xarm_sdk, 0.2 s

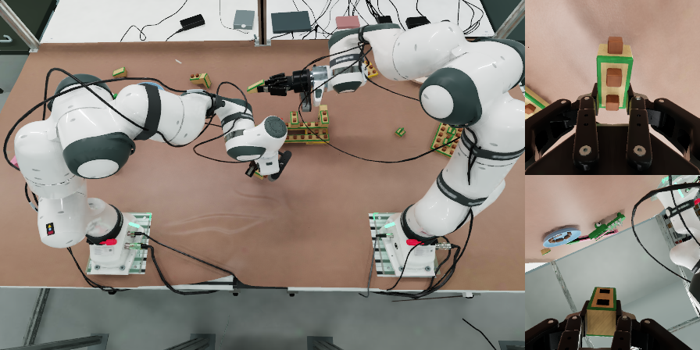R 445 -1 282, -5 99 -12, -91 1 41, 32. L 234 31 62, 10 22 -97, -87 49 2, 32. Camera -268 -27 1087, 42 2 -91, 0 -100 -2
right.set_servo_cartesian([445.3, -1.0, 281.7, 106.1, 64.6, -162.7])
right.set_gripper_position(305)
left.set_servo_cartesian([234.0, 31.3, 62.0, 178.7, 14.0, -119.9])
left.set_gripper_position(307)

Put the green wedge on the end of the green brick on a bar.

right.set_gripper_position(3)
left.set_servo_cartesian([240.4, 32.8, 63.3, 179.7, 14.9, -120.0])
left.set_gripper_position(4)
